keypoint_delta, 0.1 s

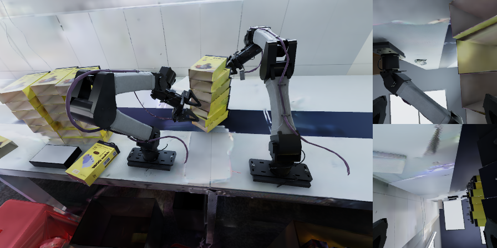R 173 366 849, -77 62 15, -24 -7 -97, 90. L 15 410 557, 83 55 -9, 15 -8 99, 90. Camera 572, -5 65 76, 100 8 0

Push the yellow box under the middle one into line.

R508535510514525485509507488 L489525486492513502494509502
